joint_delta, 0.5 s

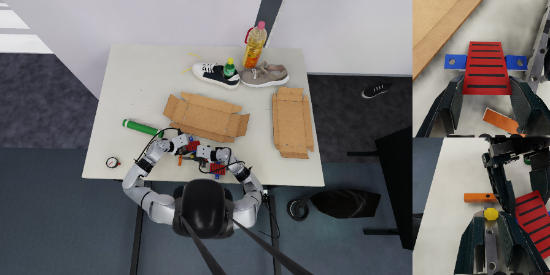R joints -34 -25 31 -17 16 43 50, 239 65 59, 2 88 -47, 100 -3 0, 13. L joints -36 58 -33 -8 -31 38 -48, 293 95 34, 25 -66 -71, -93 -36 0, 46. Camera 14 4 1000, 33 0 -95, 6 -100 2

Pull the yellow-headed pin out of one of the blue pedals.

R511497506519492472501487 L500500500500500500500454
